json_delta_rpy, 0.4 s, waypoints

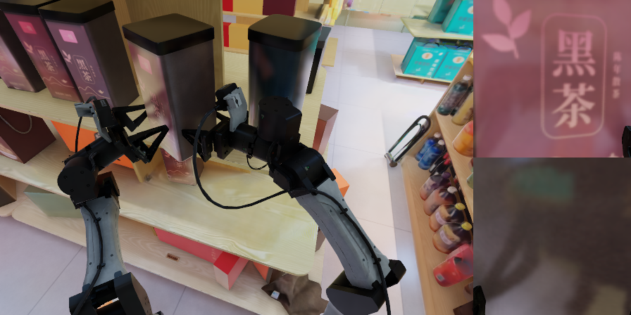R 325 97 457, 55 84 -3, 84 -55 -2, 98. L 329 204 463, 51 -80 31, -85 -53 4, 98. Camera -121 29 794, 70 -1 -71, -1 -100 0

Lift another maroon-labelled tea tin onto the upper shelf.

{"right": {"position": {"x": 2.4, "y": 29.2, "z": -20.2}, "rotation": {"roll": -1.0, "pitch": 0.0, "yaw": 6.2}}, "left": {"position": {"x": -7.2, "y": -23.5, "z": -2.6}, "rotation": {"roll": 3.7, "pitch": -5.5, "yaw": -3.6}}}
